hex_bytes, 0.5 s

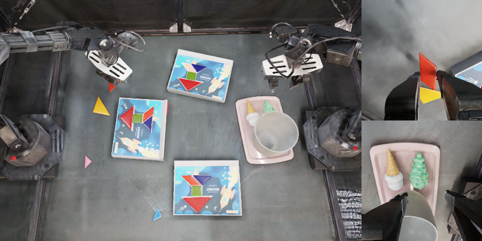R 294 774 414, 2 100 -2, 99 -2 12, 45. L -214 864 475, -2 100 -2, 81 0 -58, 20. Camera 918, 0 93 37, 100 0 0

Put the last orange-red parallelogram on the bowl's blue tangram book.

80080080080080080043FAC0A4A7617C28593AEE05
